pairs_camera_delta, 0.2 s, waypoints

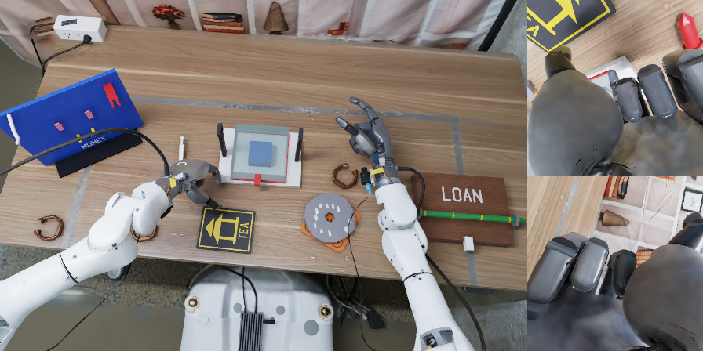R 201 -152 1031, -87 -46 15, -42 55 -72, 95, tips -75 -110 230, -76 -227 227, -28 -136 138, -7 -141 132, 7 -153 121. L -124 50 1034, 26 56 79, -12 -79 60, 60, tips -72 133 223, -74 207 222, -32 148 126, -15 158 120, 5 161 111. Camera 1036, 0 -39 -92

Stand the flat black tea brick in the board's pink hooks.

L: position x=+22 y=+38 z=-6 rotation rx=-0.2 ry=-9.4 rz=+12.4 grip=-3 thumb thumb_x=+0 thumb_y=+1 thumb_z=+0 index index_x=+1 index_y=-1 index_z=+0
